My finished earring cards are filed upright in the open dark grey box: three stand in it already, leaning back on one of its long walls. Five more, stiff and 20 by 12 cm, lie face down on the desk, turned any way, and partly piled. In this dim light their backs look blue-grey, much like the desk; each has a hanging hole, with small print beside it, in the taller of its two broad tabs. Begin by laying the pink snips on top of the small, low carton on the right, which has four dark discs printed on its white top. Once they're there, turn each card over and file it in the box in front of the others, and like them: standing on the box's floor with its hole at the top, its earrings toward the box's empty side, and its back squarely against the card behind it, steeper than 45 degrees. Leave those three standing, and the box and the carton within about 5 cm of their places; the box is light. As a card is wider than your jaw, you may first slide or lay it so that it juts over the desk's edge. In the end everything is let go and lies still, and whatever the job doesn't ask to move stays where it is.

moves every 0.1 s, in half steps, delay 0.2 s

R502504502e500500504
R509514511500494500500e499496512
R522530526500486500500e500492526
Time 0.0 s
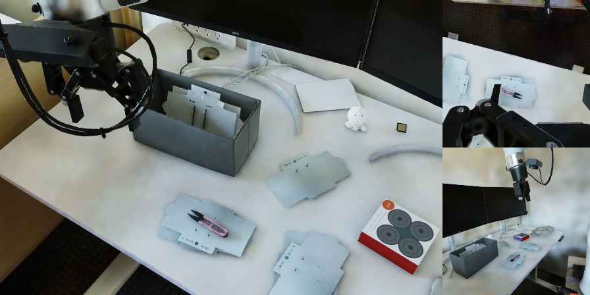C548 R459627374507598480406513531089e419564274

R537552541500476502500e500488544
R554574553498468502500e503484562
R569594560496460504500e507482579
R579612565496452504500e514482594
R587626564495446506500e521484600
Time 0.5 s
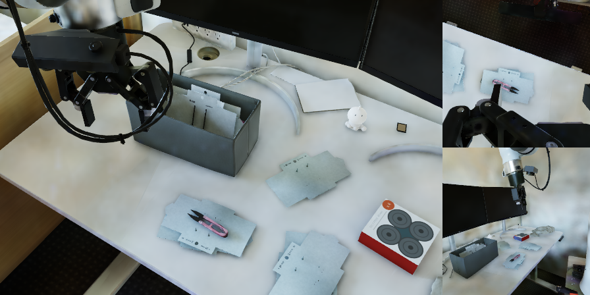C548 R463634379508598481403511520089e420563279

R591638560495440508500e531488605
R592648554497434508500e541492608
R590654548499432510500e551498605
R585658540499430510500e561502602
R578658531501430512500e570508596
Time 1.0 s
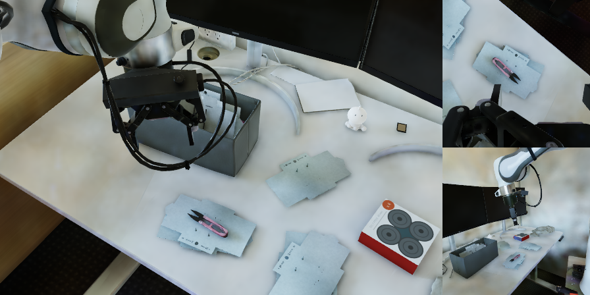C548 R478659391508598483401506485089e425561297

R568656524505430512500e577514587
R559650517507432513500e580518577
R547640512509434513500e580522567
R539626507511440511500e579524557
R532610505511446509500e574524545
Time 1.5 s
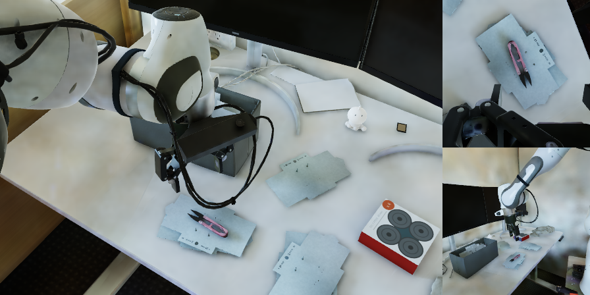C548 R490689396505599489416498445089e437562313

R524594502513452509500e569524532
R518574504511460507500e560522523
R512556505512468505500e547518516
R508534505508476501500e531512509
R506516505506486499500e516506501
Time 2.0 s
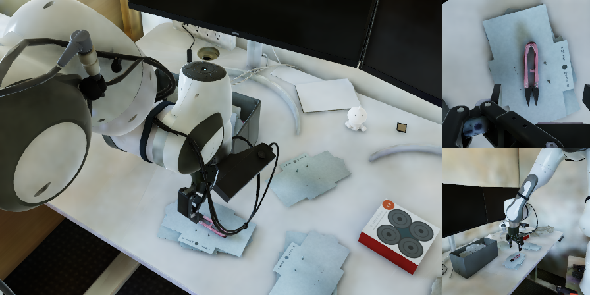C548 R495709396500600497437497423089e450566321

R504504502504490498500
R504498502502494498500
R506496501
R506496501
R506496501
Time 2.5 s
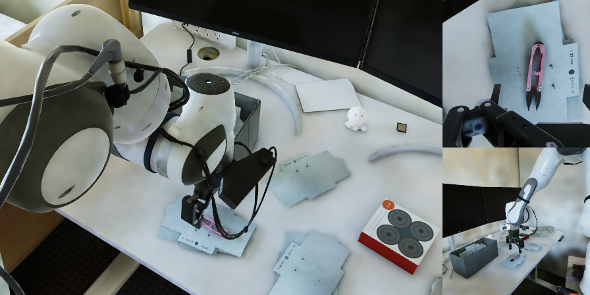C548 R495713396499600499442498418089e454568323

R506496499
R506498499
hold
hold
hold
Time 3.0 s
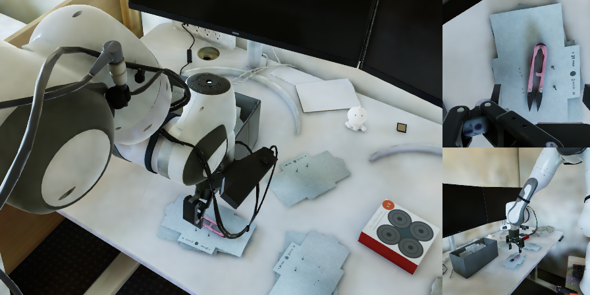C548 R495713396499600499443499418089e454568323

hold
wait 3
R500500498500500500460
R502504496500502500460
R507510493500502500460
R513518489500504500465
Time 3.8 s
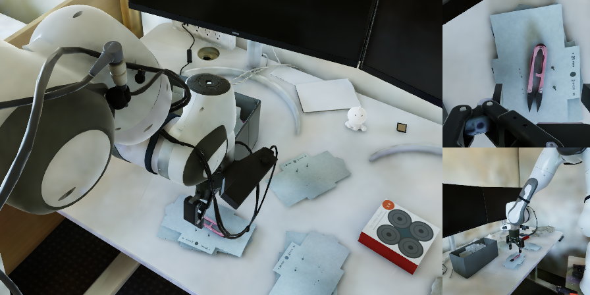C548 R495713396499600499443499418075e454568322

R517526485500506500476
R519534486500506500486
R517540489500506500500
R513540493500506500500
R508538499500506502500
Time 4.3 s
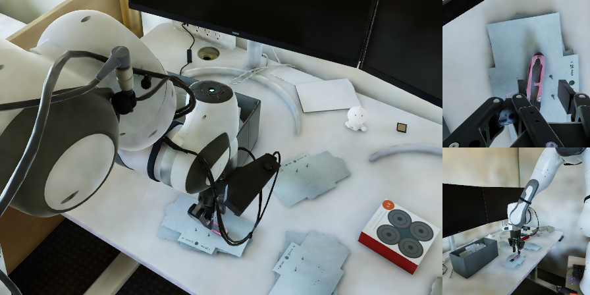C548 R497715394500600500443500418041e455568323

R506534501500506502500
R504526502500506500500
R506524505500506500500
R504524504500506500500
R504526504
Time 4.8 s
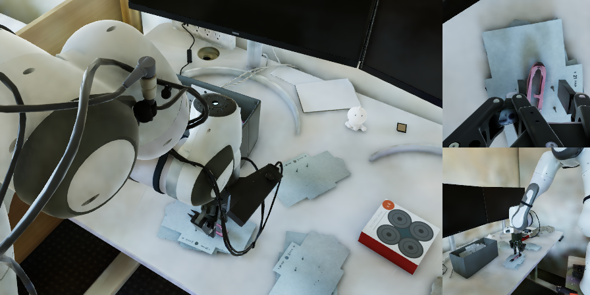C548 R498720393500600500443500418041e459570324

R504524504
R502520504
R501514506
R501512506
R503510506
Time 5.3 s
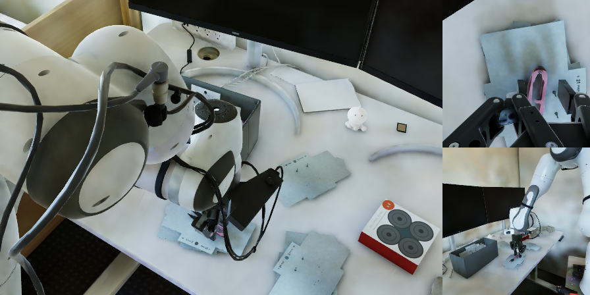C548 R498722392500600501442500418041e461571325

R503508506
R501508506
R501506508
R503504508
R504502504
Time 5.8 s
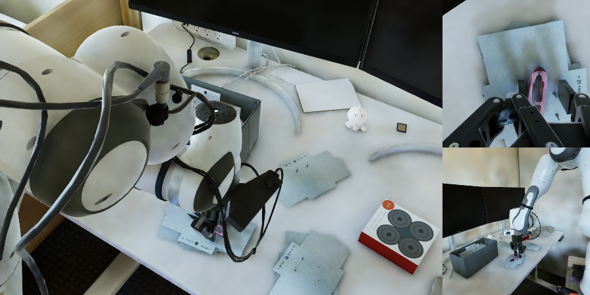C548 R498723392500600500441500419041e461572326

hold
hold
hold
hold
hold
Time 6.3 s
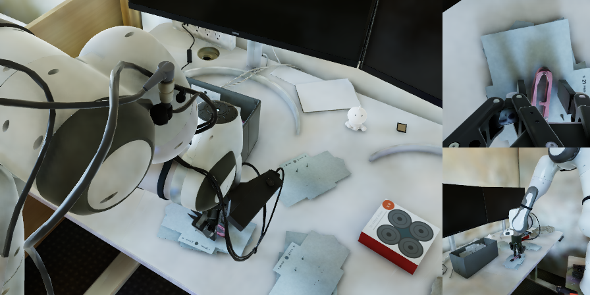C548 R499724393500600500440500420041e462572326

R500498498498500500460
R500498498498500500460
R498498498498500500463
R498498498498500500473
R498498498498500500482
R498498498498500500482
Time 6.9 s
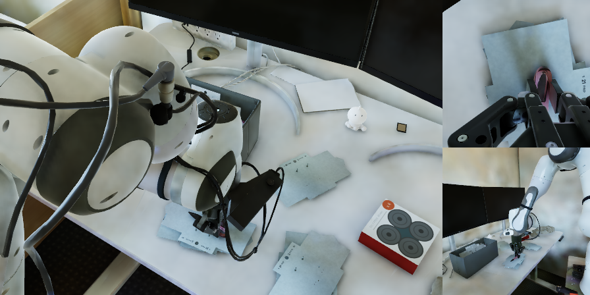C548 R499724393500600500441500420019e462572326

R498498498498500500482
hold
hold
hold
hold
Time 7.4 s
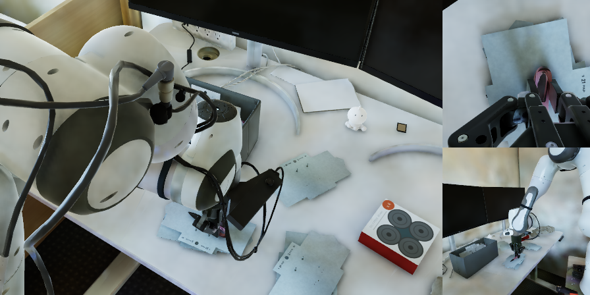C548 R499724393500600500441500420019e462572327

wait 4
R514486497
R528472496
R557456495
R579444495
R591442494
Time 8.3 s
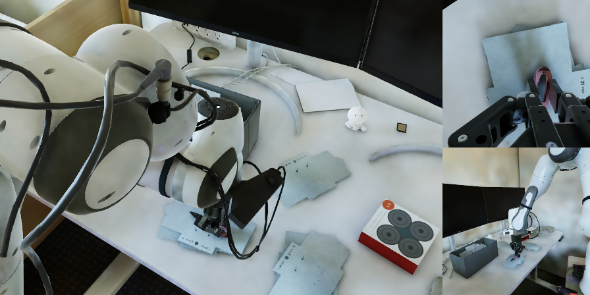C548 R500722393501600498440499420019e461572326

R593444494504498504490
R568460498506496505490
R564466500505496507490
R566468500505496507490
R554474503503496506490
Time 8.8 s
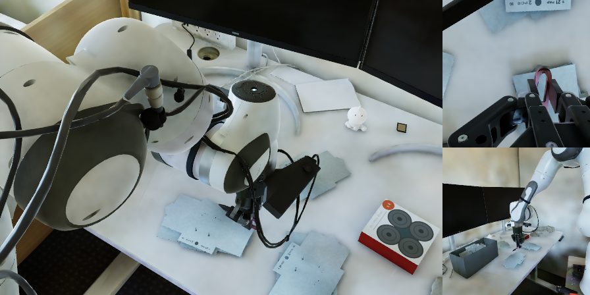C548 R517713391502600498440500420019e461571322

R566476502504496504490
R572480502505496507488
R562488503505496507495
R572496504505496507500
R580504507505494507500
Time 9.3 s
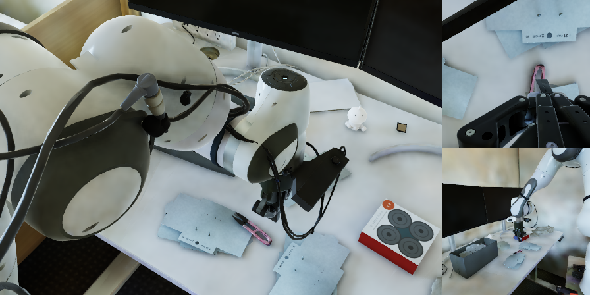C548 R528706389503600497441499420000e463571321

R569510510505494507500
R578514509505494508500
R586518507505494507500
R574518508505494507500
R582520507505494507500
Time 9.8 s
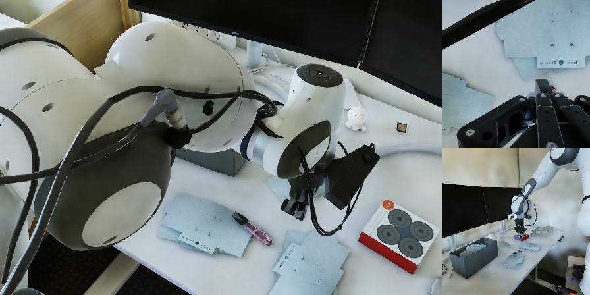C548 R541703388503600497441499419000e468573321

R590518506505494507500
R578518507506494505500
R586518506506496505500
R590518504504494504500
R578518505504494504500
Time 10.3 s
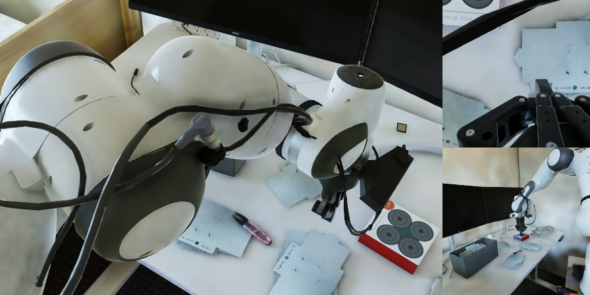C548 R555703387502600498442499419000e475578322

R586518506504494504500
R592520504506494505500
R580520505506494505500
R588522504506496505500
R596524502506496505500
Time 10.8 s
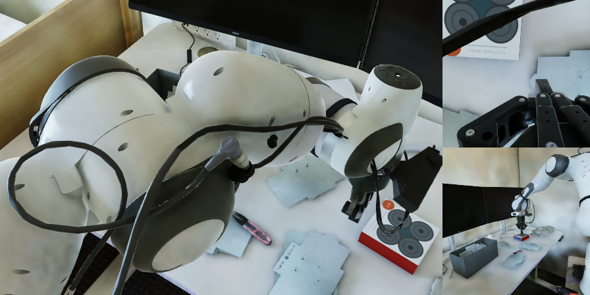C548 R569702386502600498442499418000e483585323

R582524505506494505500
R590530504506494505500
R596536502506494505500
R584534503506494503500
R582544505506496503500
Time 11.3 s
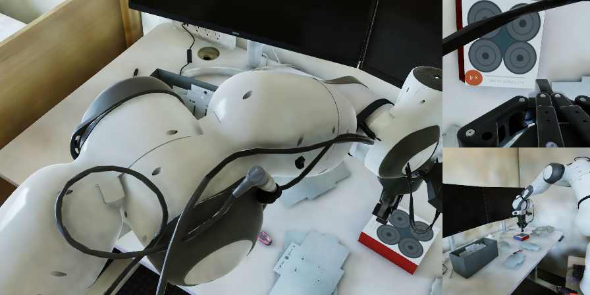C548 R581702385501600497442498418000e489592324

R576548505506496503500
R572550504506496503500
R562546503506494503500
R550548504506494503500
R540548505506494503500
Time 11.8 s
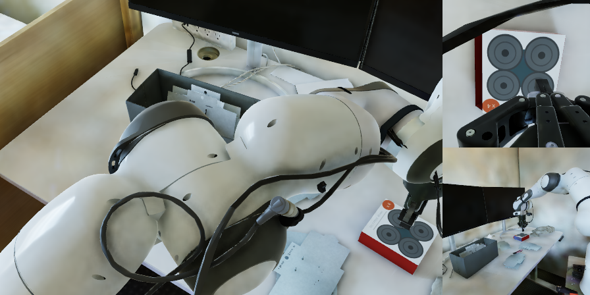C548 R593706385501600497442499418000e496602326

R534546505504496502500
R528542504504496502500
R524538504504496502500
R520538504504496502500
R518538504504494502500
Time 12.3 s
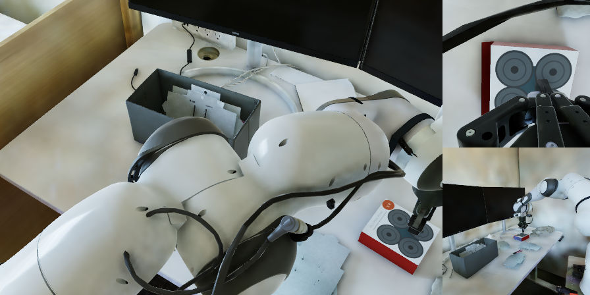C548 R598710385501600498442498418000e499609327

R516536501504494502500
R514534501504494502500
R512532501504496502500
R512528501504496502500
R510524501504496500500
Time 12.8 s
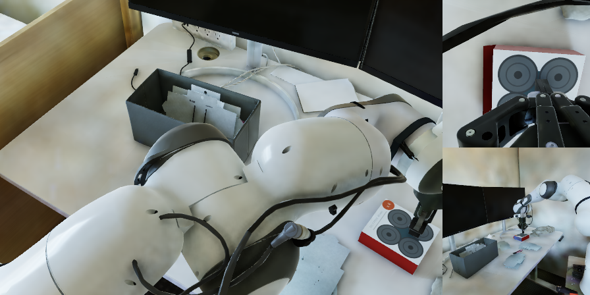C548 R599713385500600498443498418000e500612327

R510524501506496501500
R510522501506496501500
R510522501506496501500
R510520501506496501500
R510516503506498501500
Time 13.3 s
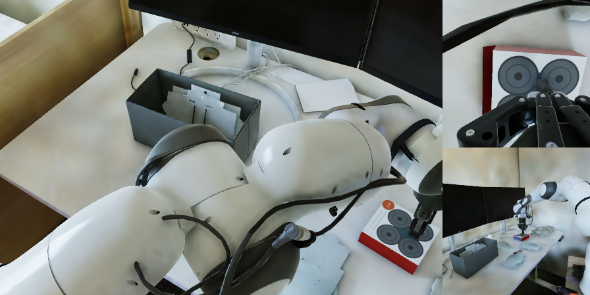C548 R599714385500600497443498418000e500613327

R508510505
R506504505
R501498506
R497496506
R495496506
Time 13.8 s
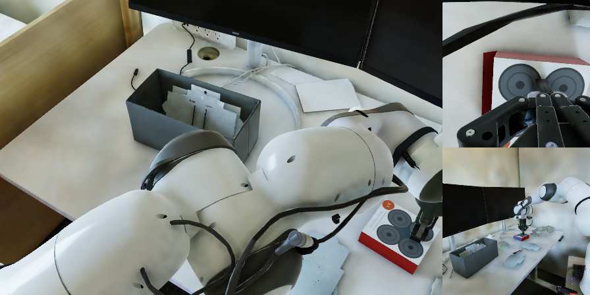C548 R600717385500600499444499417000e501615327

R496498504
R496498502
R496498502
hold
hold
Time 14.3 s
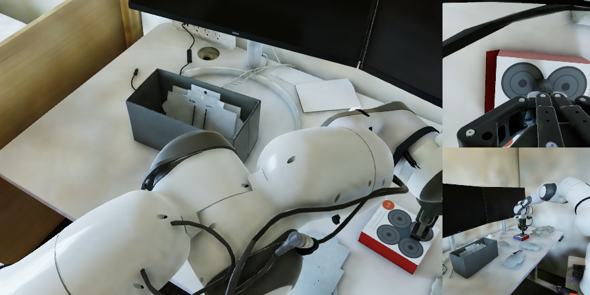C548 R600716385500600500444500417000e501615327

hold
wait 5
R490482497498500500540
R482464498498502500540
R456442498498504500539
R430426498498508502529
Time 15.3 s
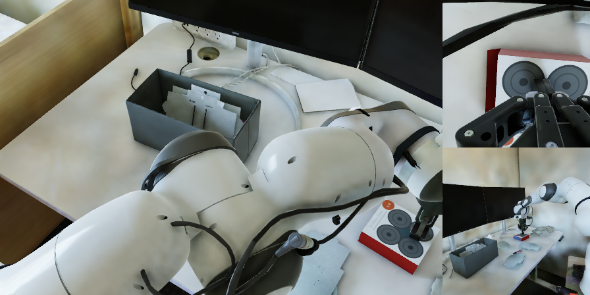C548 R600716386500600501444501417014e500613327

R404430496498512502519
R390442492498514500510
R405462486498512500500
R401476481496512500500
R399484481498512500500
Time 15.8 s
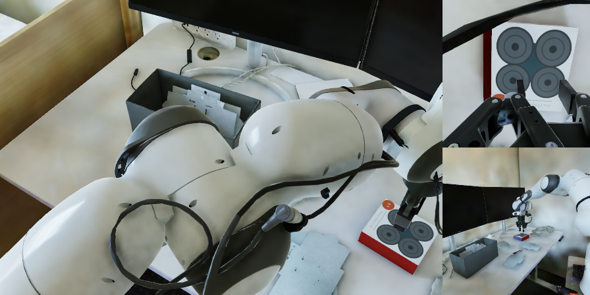C548 R589705389499600501441500419043e495601326

R413490484498510498500
R407490486498510498500
R403490487498510498500
R417490489498508498500
R411490490498508498500
